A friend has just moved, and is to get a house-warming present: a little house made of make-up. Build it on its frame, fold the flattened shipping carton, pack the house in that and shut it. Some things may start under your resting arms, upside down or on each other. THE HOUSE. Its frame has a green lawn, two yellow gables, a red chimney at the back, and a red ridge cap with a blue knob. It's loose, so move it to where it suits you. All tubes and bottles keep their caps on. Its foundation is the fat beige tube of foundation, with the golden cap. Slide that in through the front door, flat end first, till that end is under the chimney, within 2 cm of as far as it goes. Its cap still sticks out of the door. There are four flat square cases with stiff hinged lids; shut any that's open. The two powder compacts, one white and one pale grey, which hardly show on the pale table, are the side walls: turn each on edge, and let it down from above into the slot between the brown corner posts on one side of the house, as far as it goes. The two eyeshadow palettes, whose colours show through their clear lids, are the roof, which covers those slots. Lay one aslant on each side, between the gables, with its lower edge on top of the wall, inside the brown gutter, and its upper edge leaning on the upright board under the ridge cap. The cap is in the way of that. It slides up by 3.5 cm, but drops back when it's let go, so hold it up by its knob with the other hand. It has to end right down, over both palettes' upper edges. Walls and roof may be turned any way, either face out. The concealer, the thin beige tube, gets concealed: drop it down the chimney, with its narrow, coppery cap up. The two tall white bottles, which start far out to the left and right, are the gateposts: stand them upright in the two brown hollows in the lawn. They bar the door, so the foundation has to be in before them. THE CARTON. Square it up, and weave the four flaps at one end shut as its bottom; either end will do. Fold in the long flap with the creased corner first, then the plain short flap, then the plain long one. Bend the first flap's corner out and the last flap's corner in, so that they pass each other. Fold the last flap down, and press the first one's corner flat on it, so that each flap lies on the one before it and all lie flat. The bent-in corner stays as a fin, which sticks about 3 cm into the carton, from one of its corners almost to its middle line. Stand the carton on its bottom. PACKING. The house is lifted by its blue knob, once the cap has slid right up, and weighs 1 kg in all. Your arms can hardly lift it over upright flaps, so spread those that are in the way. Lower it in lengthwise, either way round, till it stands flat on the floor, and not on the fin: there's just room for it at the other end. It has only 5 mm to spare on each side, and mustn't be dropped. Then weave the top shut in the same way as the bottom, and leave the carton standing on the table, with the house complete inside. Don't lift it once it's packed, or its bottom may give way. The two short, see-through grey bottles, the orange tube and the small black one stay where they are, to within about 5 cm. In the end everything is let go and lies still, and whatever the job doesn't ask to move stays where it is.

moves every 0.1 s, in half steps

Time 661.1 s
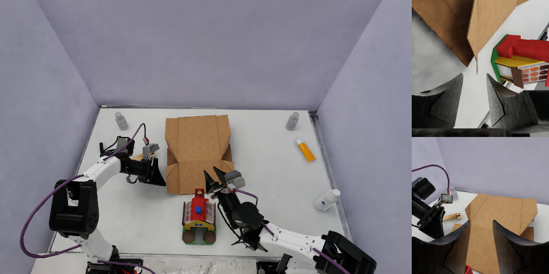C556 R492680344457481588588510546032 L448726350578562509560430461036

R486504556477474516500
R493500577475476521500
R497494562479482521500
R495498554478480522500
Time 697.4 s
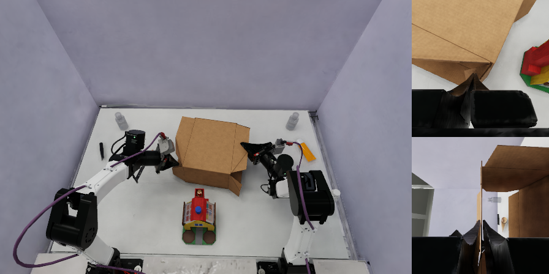C556 R529706387448496585500600504003 L465711364589541521524498403000

R494506501498494501498 L513538498493496504500
R494504501498494501498 L513538498491496504500
R494504501498494501498 L510536497491498504500
R494504501498494501498 L510536497491498504500
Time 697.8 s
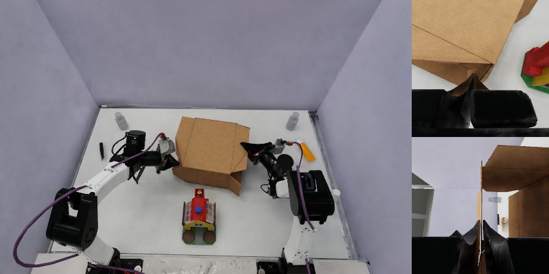C556 R529706387448496585500600504003 L465712365589540522524499403000

R494504501498494501498 L510536497491498504500
R493510499496494500498 L506528508496496504500
R494516496494492501498 L501520520502492504500
R492516497494492501498 L495514522502492504500
R492514497494492501498 L490508525502494504500
R492514497494492501498 L486502525500494504500
R492514497494492501498 L481496525500494504500
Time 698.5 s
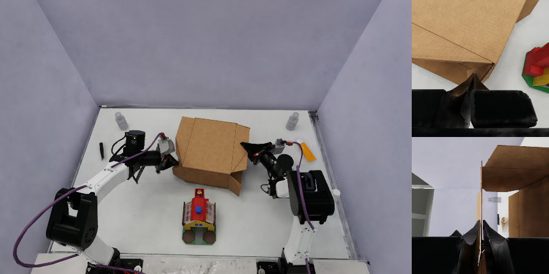C556 R529706387448496585500600504003 L464711365589541523525499403000

R492514497494492501498 L486494525500496504500
R492514497494492501498 L487492524
R492514497494492501498 L490492521
R492514497494492501498 L489492519
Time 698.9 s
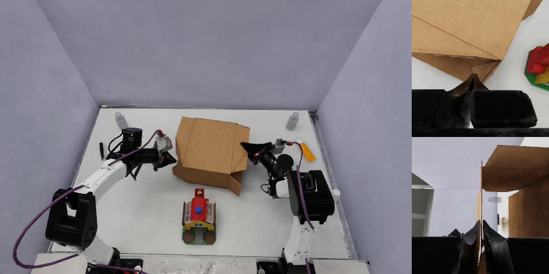C556 R529706387448496585500600504003 L462709367588541524526500404000

R492516497494492501498 L489492519
R492514497494492501498 L491492518
R492516497494492501498 L493492517
R492514497494492501498 L496496515
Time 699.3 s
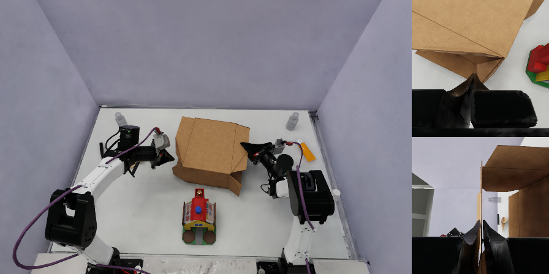C556 R529706387448496585500600504003 L460707368587542525527500404000

R492514497494492501498 L500500513
R494514496494492501498 L504504512
R492514497494492501498 L504504512
R492514497494492501498 L504504513
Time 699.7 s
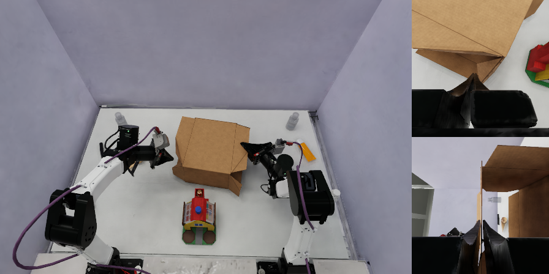C556 R529706387448496585500600504003 L459707368587542524527500404000

R492514497494492501498 L504504513
R492514497494492501498 L504504513
R492514497494492501498 L504504513
R492514497494492501498 L504504513
R492514497494492501498 L504504513
R492514497494492501498 L504504513
R492514497494492501498 L504504512
R492514497494492501498 L502504508
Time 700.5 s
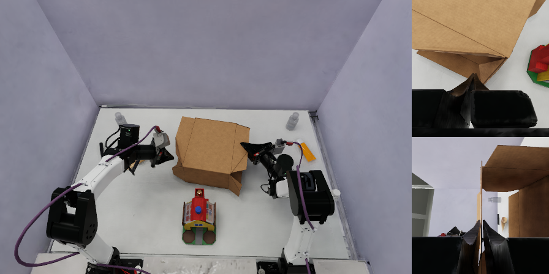C556 R529706387448496585500600504003 L460708369587542524527500404000

R492514497494492501498 L502502504
R492514497494492501498
R492514497494492501498
R492514497494492501498
R492514497494492501498 L503498501506488499500
R492514497494492501498 L505496502512474496500
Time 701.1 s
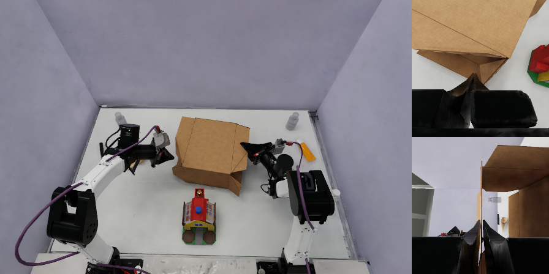C556 R529706387448496585500600504003 L460708370587542525528500404000

R492514497494492501498 L503494501517462494500
R494514496494492501498 L498486501521452492500
R492514497494492501498 L497464513527450487500
R492514497494492501498 L494454519529446481500
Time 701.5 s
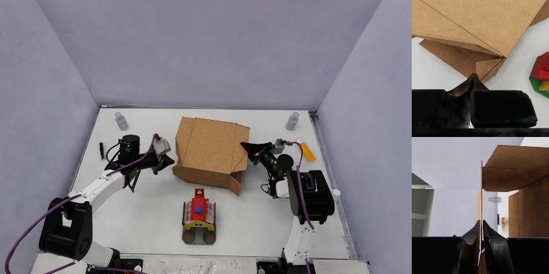C556 R529706387448496585500600504003 L460711367583540538541502409000

R492514497494492501498 L489452519528446475500
R492514497494492501498 L487452515526448471500
R492514497494492501498 L486446512527450464500
R492514497494492501498 L485440510528452462500
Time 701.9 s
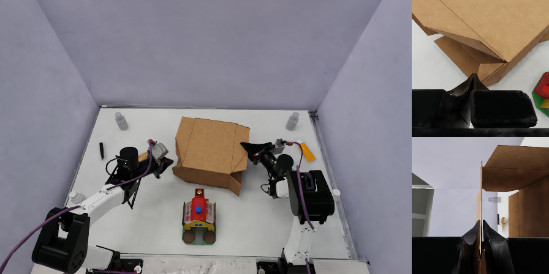C556 R529706387448496585500600504003 L459709366576527559560504420000

R492514497494492501498 L484436504528452457500
R492514497494492501498 L485430501530454456500
R492514497494492501498 L487434504526464463500
R492514497494492501498 L487440509522474473500
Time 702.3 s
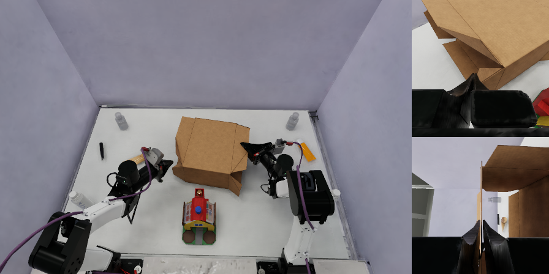C556 R529706387448496585500600504003 L459707365570515570571501429000

R492514497494492501498 L486448512517480480500
R492514497494492501498 L487460506513486487500
R492514497494492501498 L489472501510488488500
R492514497494492501498 L488476499509490491500
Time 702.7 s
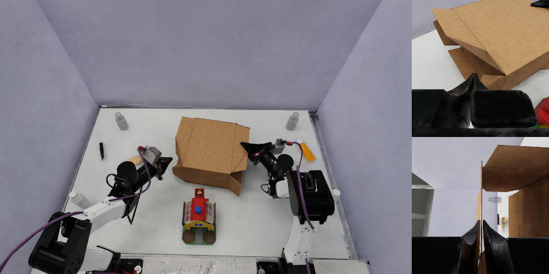C556 R529706387448496585500600504003 L458703367567508573574500432000

R492514497494492501498 L490478498507490492500
R492514497494492501498 L490480498507490492500
R494514496494492501498 L490482498507490492500
R492514497494492501498 L490482498507490492500
R492514497494492501498 L490482498507490492500
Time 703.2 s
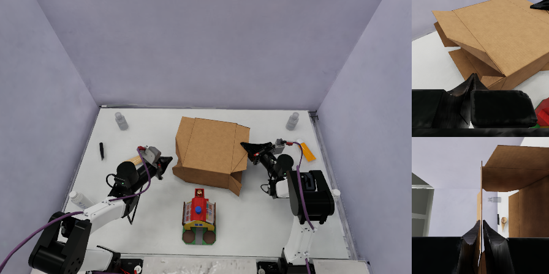C556 R529706387448496585500600504003 L458702367567507573574500432000

R492514497494492501498 L489484496505490493500
R492514497494492501498 L489484496506490495500
R492514497494492501498 L490484498506490495500
R492514497494492501498 L493482499506492495500
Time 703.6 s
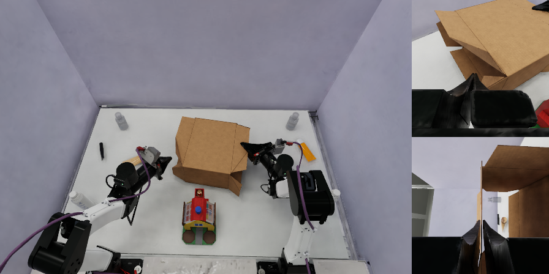C556 R529706387448496585500600504003 L458702367566506575575500434000

R492514497494492501498 L495484498506494495500
R492514497494492501498 L496486496504494496500
R492514497494492501498 L496486496504494496500
R492514497494492501498 L496486496504494496500
R492514497494492501498 L496488496504496496500
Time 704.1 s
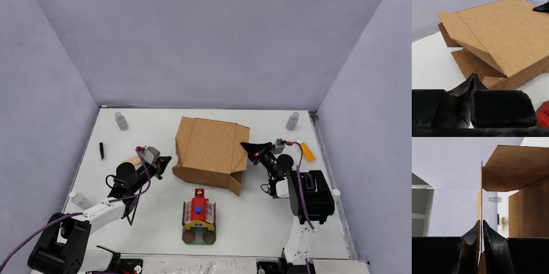C556 R529706387448496585500600504003 L457702367566506575575500434000

R492514497494492501498 L496488496504496496500
R492514497494492501498 L496490497504496496500
R492514497494492501498 L496490497504496496500
R492514497494492501498 L496490497503496496500
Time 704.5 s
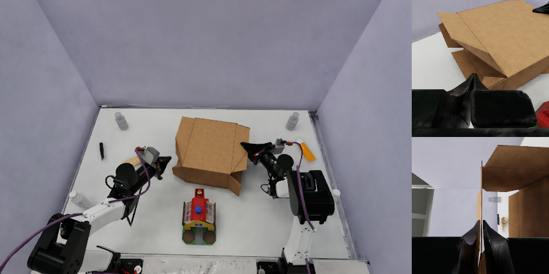C556 R529706387448496585500600504003 L457701367565505576576500435000

R492514497494492501498 L496492497
R492514497494492501498 L499492498
R492514497494492501498 L499492498
R492514497494492501498 L499494498
R492514497494492501498 L497492499
R492514497494492501498 L497494499
R492514497494492501498 L506484499
R492514497494492501498 L516476501
R492514497494492501498 L521474503
R492514497494492501498 L521472507
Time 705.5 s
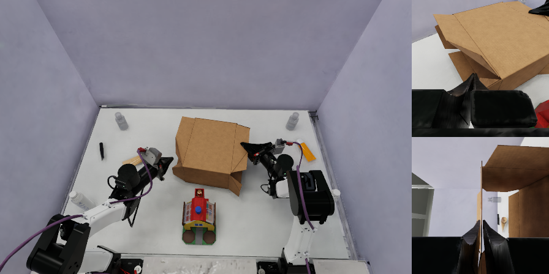C556 R529706387448496585500600504003 L460700366566505575575500434000

R492514497494492501498 L518472513504494498500
R492514497494492501498 L516474514504494498500
R485518492493490499498 L521474512
R477520489491486500498 L526474512503498496500
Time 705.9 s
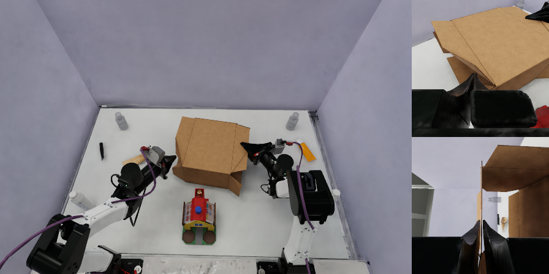C556 R529706387448496585500600504003 L463698366566503575575501434000

R477518489493486499498 L526480512
R482516491493488499498 L522488513499498498500
R482514491494488501498 L523494515
R482512491496488500498 L523498515497498499500
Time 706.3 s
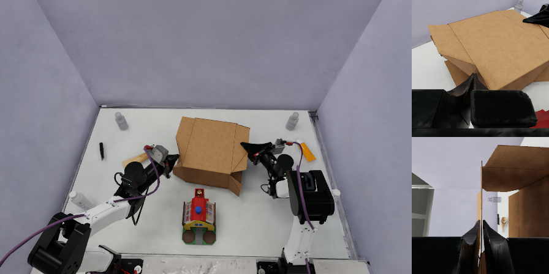C556 R529706387448496585500600504003 L466697366566503575575501434000

R483510493496488500498 L521502516496496500500
R483508493496488500498 L521506514
R488508495496490500498 L521510514
R491506495498492501498 L521514514496496500500
